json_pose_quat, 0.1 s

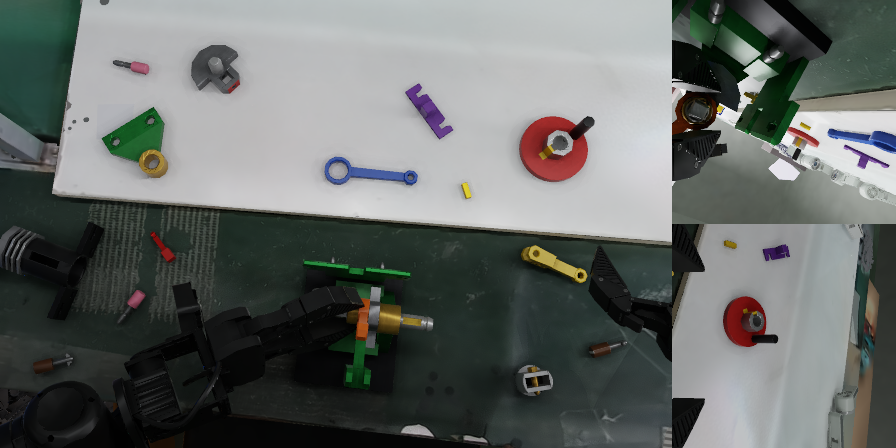R 369 -335 116, 77 23 -60, 29 -96 0, 108. L 252 -4 77, 40 -89 -24, 50 0 86, 37. Camera 203 9 893, 18 2 -98, 9 -100 0
{"right": {"position": [0.369, -0.335, 0.116], "rotation": [0.067, -0.885, -0.129, -0.443], "gripper": 0.108}, "left": {"position": [0.252, -0.004, 0.077], "rotation": [0.618, 0.708, 0.341, -0.016], "gripper": 0.037}}

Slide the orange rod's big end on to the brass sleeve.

{"left": {"position": [0.252, -0.005, 0.077], "rotation": [0.627, 0.708, 0.326, 0.003], "gripper": 0.000}}
